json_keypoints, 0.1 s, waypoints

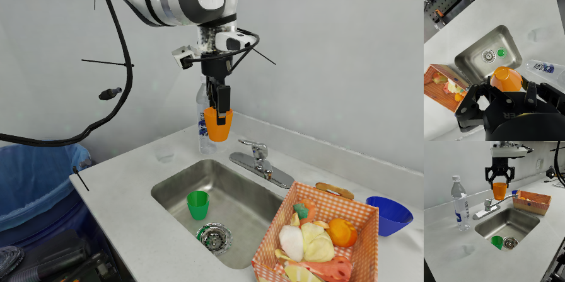R 578 46 379, -2 1 -100, 52 86 0, 78. Camera 193 -345 614, 60 64 -49, 72 -69 -3
{"arm": {"points": [580.4, 45.0, 498.7, 552.6, 3.9, 379.0, 603.4, 87.7, 378.5]}}

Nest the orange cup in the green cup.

{"arm": {"points": [545.9, 76.1, 454.6, 529.2, 52.0, 334.7, 561.6, 100.4, 334.6]}}
